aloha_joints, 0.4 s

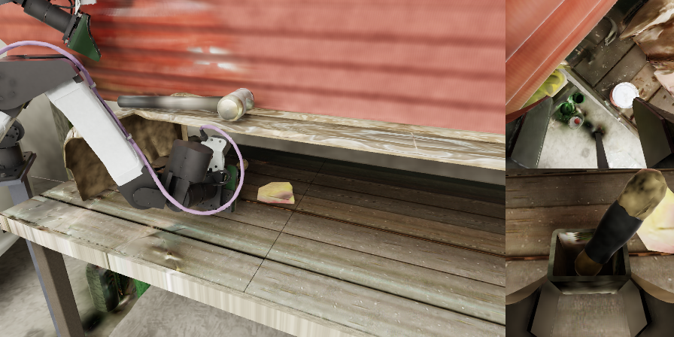R joints -3 129 64 44 -46 -15, 524 -161 25, 68 69 -25, 70 -71 -2, 62. L joints 17 58 75 -50 14 10, 276 295 309, 84 0 -54, 0 -100 -1, 87. Camera 337 -847 408, 32 85 -41, 94 -35 0
[0.297, 1.011, 1.303, -0.880, 0.248, 0.167, 1.00, -0.052, 2.251, 1.122, 0.764, -0.805, -0.254, 0.71]

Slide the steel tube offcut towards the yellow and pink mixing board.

[0.297, 1.011, 1.303, -0.880, 0.248, 0.167, 1.00, -0.049, 2.287, 1.128, 0.794, -0.813, -0.250, 0.26]
